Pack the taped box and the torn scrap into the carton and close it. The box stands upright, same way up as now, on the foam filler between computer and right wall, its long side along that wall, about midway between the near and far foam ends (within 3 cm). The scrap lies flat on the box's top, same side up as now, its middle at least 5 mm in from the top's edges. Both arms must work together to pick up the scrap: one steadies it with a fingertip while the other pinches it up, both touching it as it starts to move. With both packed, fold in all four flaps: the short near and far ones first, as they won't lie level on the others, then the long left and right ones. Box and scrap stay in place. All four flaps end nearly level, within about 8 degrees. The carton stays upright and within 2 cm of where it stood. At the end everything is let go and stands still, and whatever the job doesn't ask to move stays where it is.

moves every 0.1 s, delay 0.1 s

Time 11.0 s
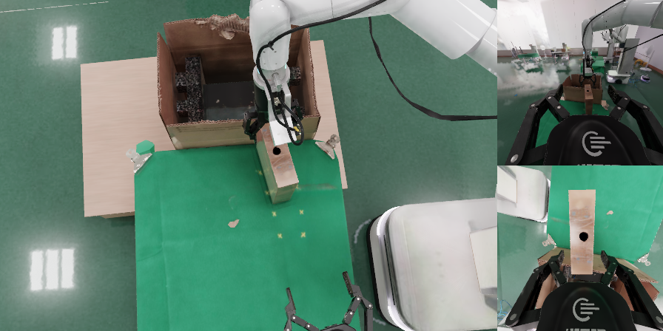C576 R515772336507597477403501475086e556656363 L528705254474510596596507526099e604705154

R501508500
R501508500
R500505500
R500503500499500500460
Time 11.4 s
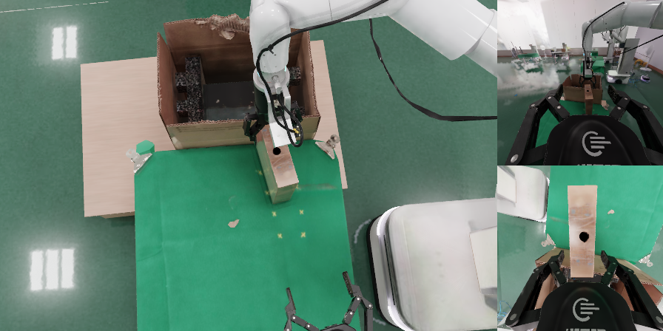C576 R515775336507597477403501475086e556657363 L528705254474510596596507526099e604705154

R500501500499501500460
R501500500500501500460
R500500500500500500460
R500500500500500500460
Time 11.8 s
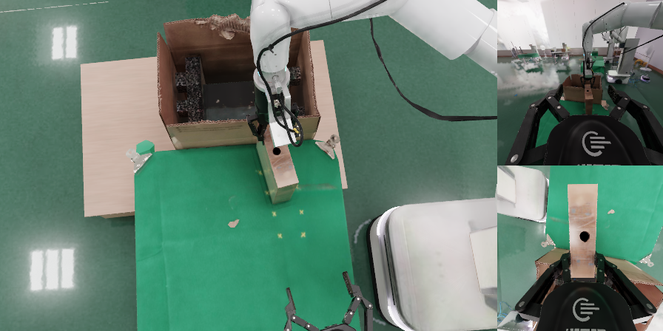C576 R515776336506597477403501475048e556658364 L528705254474510596596507526099e604705154

R500500500500500500460
R500500500500500500460
R500500500500500500460
hold
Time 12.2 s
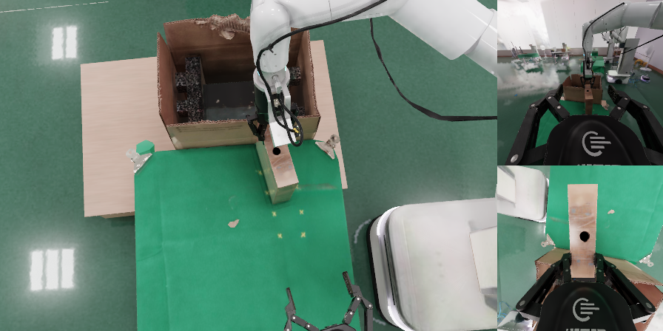C576 R515776336506597477403501475045e556658364 L528705254474510596596507526099e604705154

hold
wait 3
R501486494500502500490 L500500500500500500460
R502472489500504500490 L500500500500500500460
R499477491 L500500500500500500460
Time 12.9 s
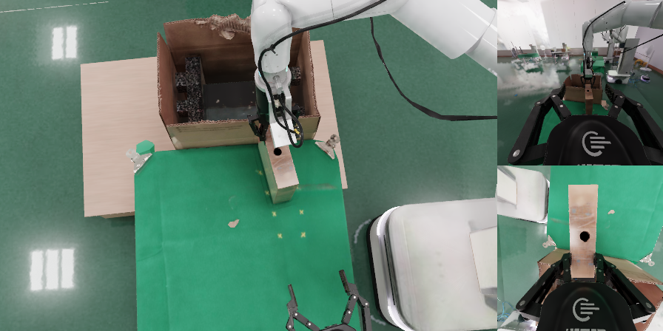C576 R516773334507597477403501477045e557656364 L528705254474510596596507526080e604705154

R496476494499508501490 L500500500500500500460
R498470495498515500490 L500500500500500500460
R494463493497516501490 L500500500500500500460e502493495
R494463494498517501490 L500500500500500500471e503492495
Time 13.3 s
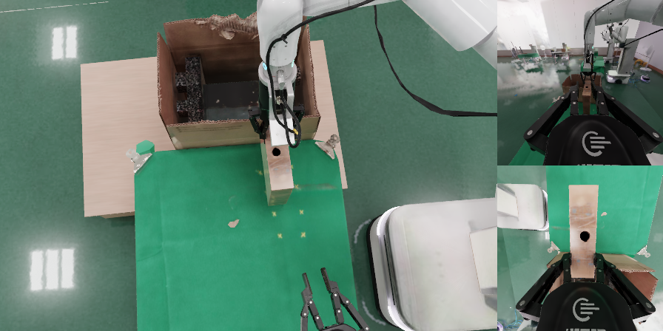C576 R515762332503597475400501493045e561648365 L528705254474510596596507525022e604705154

R496464495498518501490 L499499499500500500486
R495464496497517502490
R494465498497517502490
R494466499498518502490
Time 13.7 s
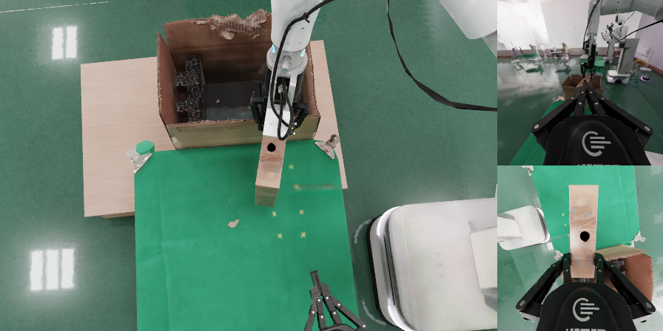C576 R514749330496596472402501519045e568639368 L528705254474510596596507525000e604703153

R494468500498518503490
R493468501498517503490 Le503493496
R493469504498517503490 Le503493496
R493470504498517504490e522490510
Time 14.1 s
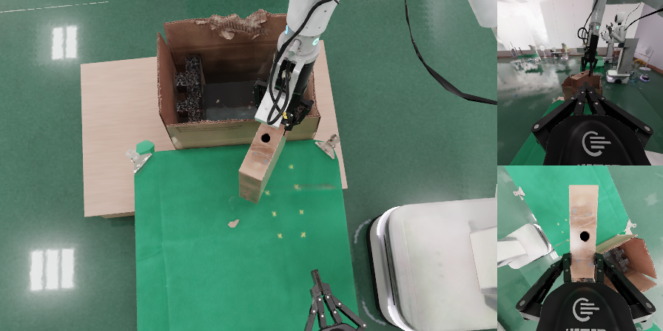C576 R513737331487595473410500544045e577632371 L528705254474510596597507525000e604702152

R493471504498517504490e522492510
R492470505499517504490
R493471506499517504490
R493471507499517504490e517491504
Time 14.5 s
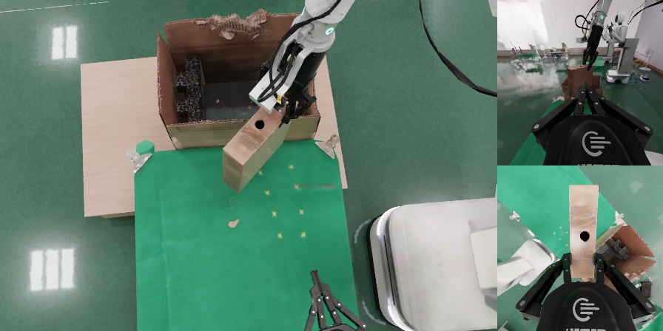C576 R512726333476594476426499567045e585627373 L528705254474510596597507525000e604702152

R495477515500517502490e512496504
R497483521501516501490
R500491530503517499490 Le503495497
R501495535504516498490 Le503494497
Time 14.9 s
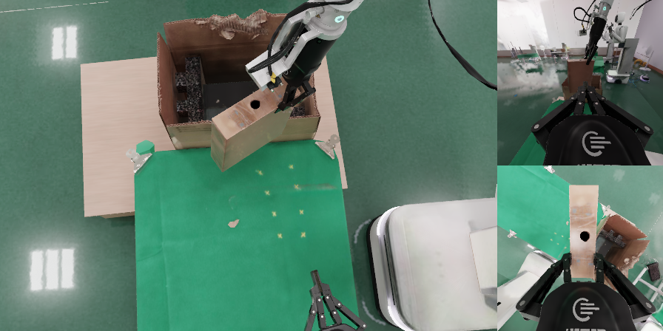C576 R511719340470594483445497584045e589624374 L528705254474510596597507525000e604701152

R500497523503510498490e497502500
R500497524503510498490
R501499529503513497490
R501499526503510498490
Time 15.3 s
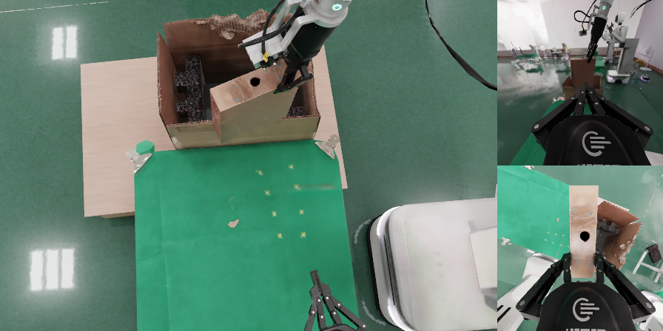C576 R512718351472596493461495592045e589623373 L528705254474510596596507525000e604700151

R501500525503510498490
R501500531503514497490
R501500526503511498490e493502498
R500506524503508498490e494507503
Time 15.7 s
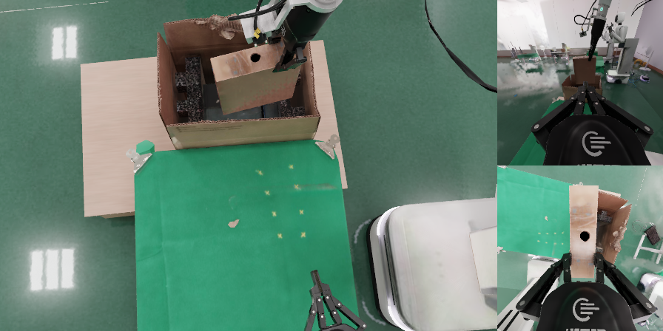C576 R513719362476597501476493597046e587623371 L528705254474510596597507525000e604700151

R499511527502508498490
R500511528502508498490
R500515525501505499490 Le502495497
R498521525501503500490 Le502495497
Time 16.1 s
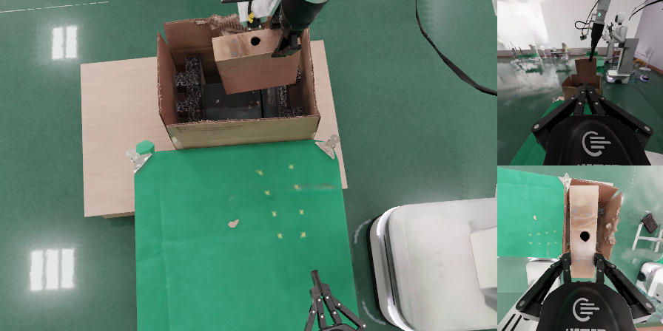C576 R513723372479598506486490598046e585626372 L528705254474510596597507525000e604700151

R498525529501503499490
R499516517
R498516516500502500490
R496520521500502500490
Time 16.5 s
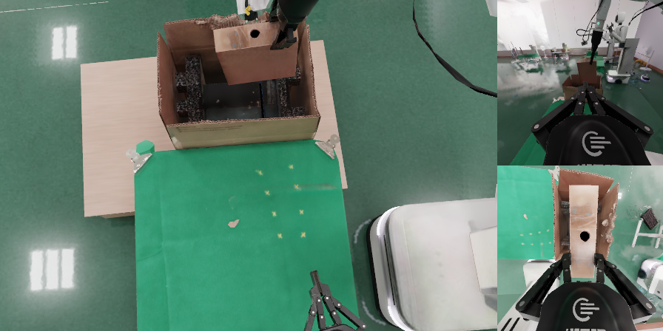C576 R513731380480598508488490599047e584631376 L528705254474510596596507525000e605699151

R498526528
R499519520
R498519518501502500490
R495523522
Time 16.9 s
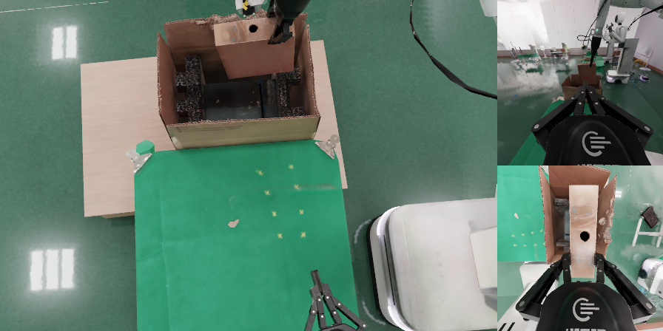C576 R513740389481598508490489599047e583636379 L528705254474510596597507525000e605699151

R496527527501502500490
R499519519
R497520515500502500490
R492526515
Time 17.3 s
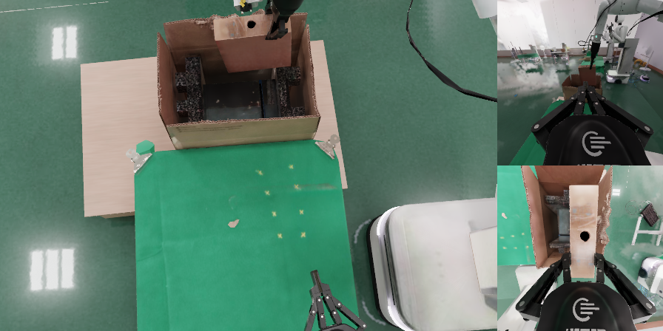C576 R512749397482598510492489599047e581641381 L528705254474510596597507525000e605699151

R492532517500502500490
R495520510 Le502495498
R493520507 Le502495497
R488527507
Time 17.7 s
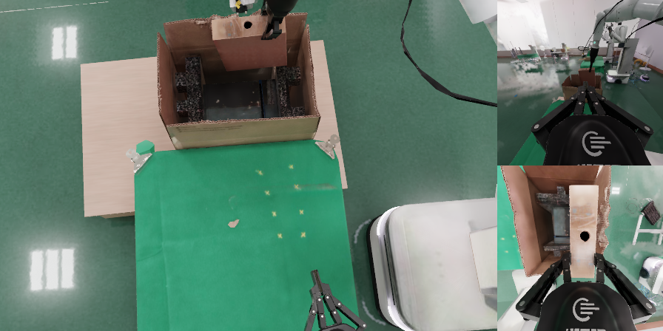C576 R510759402482598510493489599047e577648381 L528705254474510596597507525000e605698150

R489532509
R493522507
R493517504
R491516503
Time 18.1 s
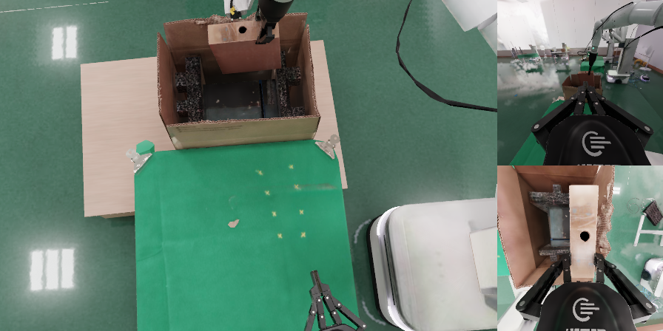C576 R507770405482598510493489599046e573654381 L528705254474510596597507525000e605697150

R492516504
R494513503
R494510503
R497509503
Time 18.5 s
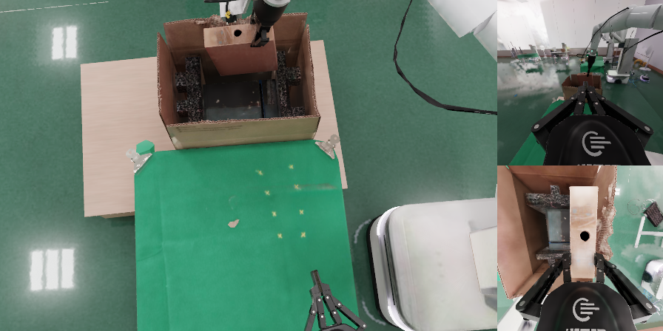C576 R503775406481598510493489599047e570659379 L528705254474510596597507525000e605697150

R501509502
R504510503
R505511503
R507512504
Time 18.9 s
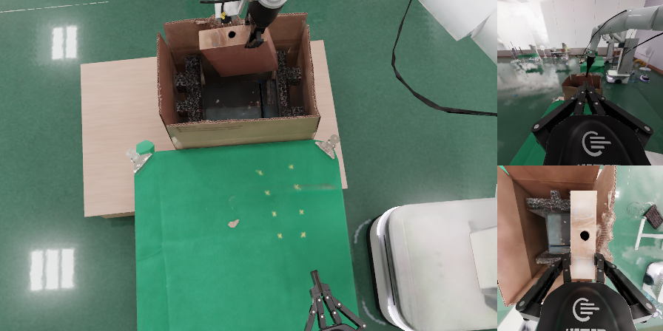C576 R500777406479597510494489599047e568661378 L528705254474510596597507525000e605697150

R510511503501500497490
R512509503501500496490
R514508503501500496490
R515507503500500496490
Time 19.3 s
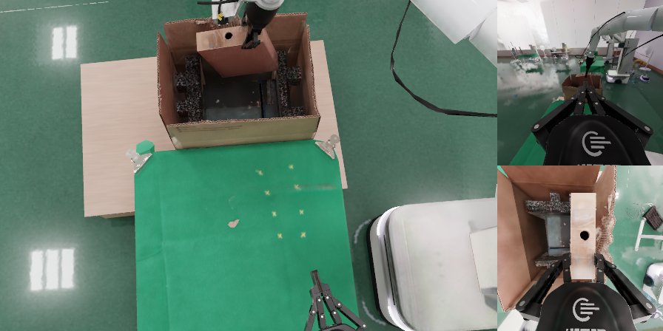C576 R498778406478597510494489599047e566663377 L528705254474510596597507525000e605697150

R515507504500500496490
R515507503501500496490
R515507502501500497490e503503504
R515506503501500497490
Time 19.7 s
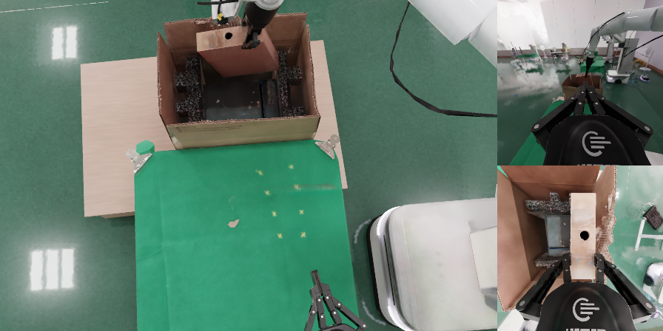C576 R498778406479597510494488599046e566663377 L528705254474510596597507525000e605697150

R515506504500500496490
R514506504500500496490
R514507503500500497490
R514507503501500497490
